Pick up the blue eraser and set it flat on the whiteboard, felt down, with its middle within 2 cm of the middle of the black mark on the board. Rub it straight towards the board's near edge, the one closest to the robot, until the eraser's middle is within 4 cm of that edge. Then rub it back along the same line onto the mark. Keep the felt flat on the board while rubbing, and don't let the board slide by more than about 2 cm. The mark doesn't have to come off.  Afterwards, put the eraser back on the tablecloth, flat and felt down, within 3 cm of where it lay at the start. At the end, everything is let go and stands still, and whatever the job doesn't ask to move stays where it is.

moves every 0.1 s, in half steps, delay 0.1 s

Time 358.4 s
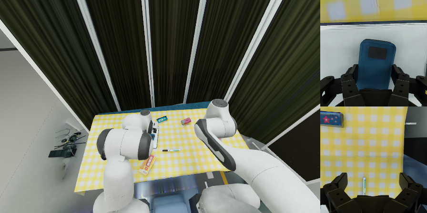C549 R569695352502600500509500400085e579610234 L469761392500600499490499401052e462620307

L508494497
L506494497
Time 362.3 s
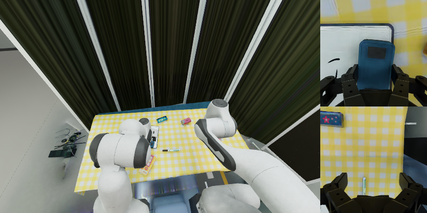C549 R569695352502600500509500400085e579610234 L468762373500600500491500400051e460614298

L496524465
L498530486
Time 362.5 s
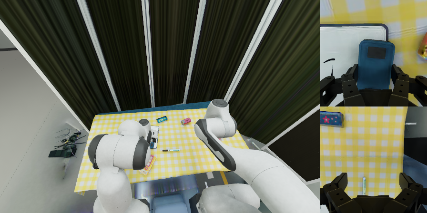C549 R569695352502600500509500400085e579610234 L468762372501600500491500400051e460613297

L499532504
L501532520
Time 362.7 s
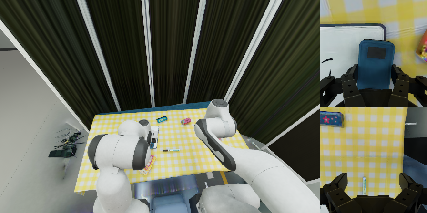C549 R569695352502600500509500400085e579610234 L468762371501600500491500400051e460613297

L502534534
L502534549
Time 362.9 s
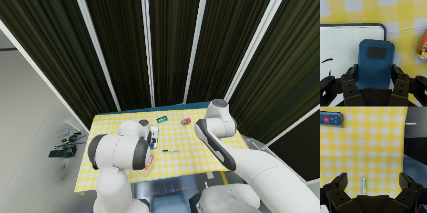C549 R569695352502600500509500400085e579610234 L468762371501600500491500400051e460613297

L504538561
L503538567
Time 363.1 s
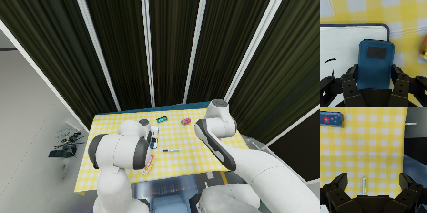C549 R569695352502600500509500400085e579610234 L468762373501600501491501400051e460614298

L503540569
L501542569
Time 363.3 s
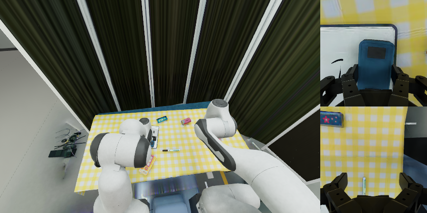C549 R569695352502600500509500400085e579610234 L468762377500600501491501400051e461615299

L501542567
L501542567
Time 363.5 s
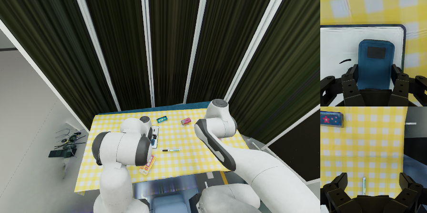C549 R569695352502600500509500400085e579610234 L469762380500600501491501400050e461616301

L500546563
L499548552
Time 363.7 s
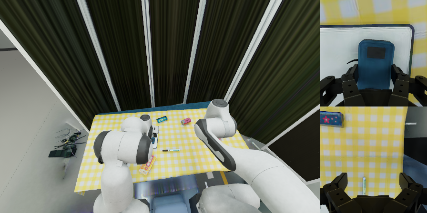C549 R569695352502600500509500400085e579610234 L469762384500600501491501400050e462617303

L498548546
L498544544e507540553
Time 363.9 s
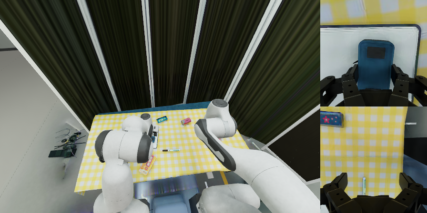C549 R569695352502600500509500400085e579610234 L469762386500600501491501400050e462618304

L500546550
L498546546
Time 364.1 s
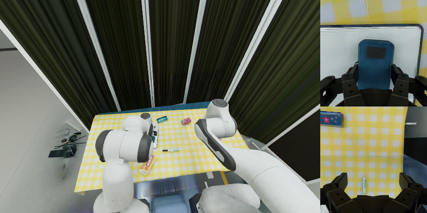C549 R569695352502600500509500400085e579610234 L469762387500600501491501400050e462618305

L499544540
L497546538
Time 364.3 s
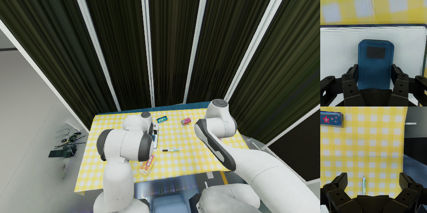C549 R569695352502600500509500400085e579610234 L470762390500600501491501400050e462619306

L498546534
L498546528
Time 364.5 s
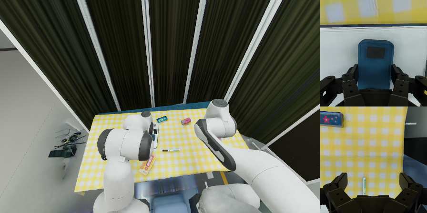C549 R569695352502600500509500400085e579610234 L470762391500600501491501400050e463620307

L497546522
L498544518
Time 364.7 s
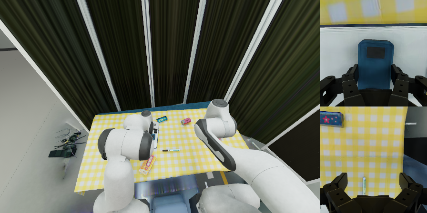C549 R569695352502600500509500400085e579610234 L470762392500600501491501400050e463620307

L498542518
L500500500500500500490
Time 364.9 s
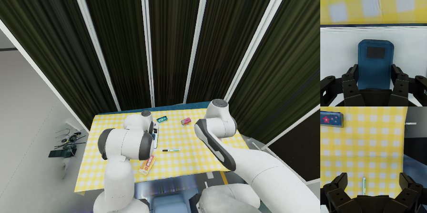C549 R569695352502600500509500400085e579610234 L470762392500600501491501400050e463620307

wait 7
L500484498
L502470496
L513450476500512500490
L526434457498524500490
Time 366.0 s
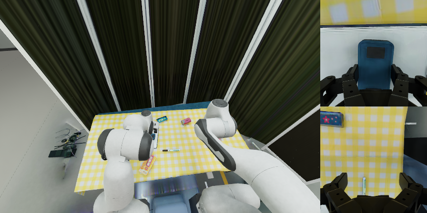C549 R569695352502600500509500400085e579610234 L470761392499600501490501401050e462619306

L539446432498530500490
L547460417498532498490
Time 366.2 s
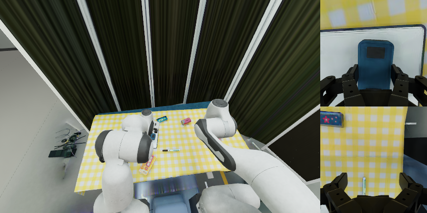C549 R569695352502600500509500400085e579610234 L471757390499600501485501401050e462617303

L553478406498532498490
L540490427498524498490
